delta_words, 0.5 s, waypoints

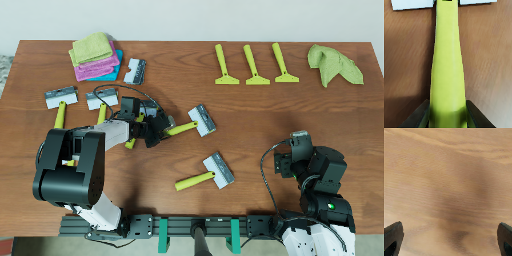R 314 657 164, 7 71 71, 97 -21 12, 81. L -85 773 258, 64 75 19, 34 -5 -94, 27. Camera 794, 1 94 34, 100 -1 0

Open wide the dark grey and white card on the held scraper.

R left 98 down 24 away 57 tipnear 15 ccw 36 tipright 1 close 16 L left 13 up 83 near 1 tipaway 3 cw 7 tipleft 1 close 27
